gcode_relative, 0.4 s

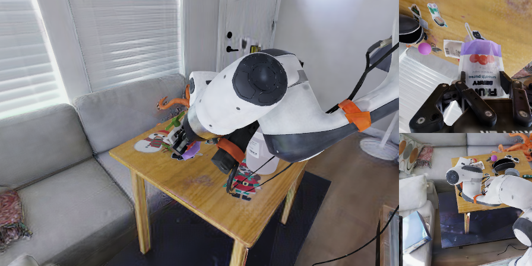R 655 199 110, 66 -36 -66, 6 90 -43, 60. Camera 339 593 429, 48 -70 -52, -83 -56 1

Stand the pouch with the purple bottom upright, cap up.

G91 G1 X-5.3 Y-0.1 Z-5.7 A7.7 B-11.0 C-9.9 S20.4
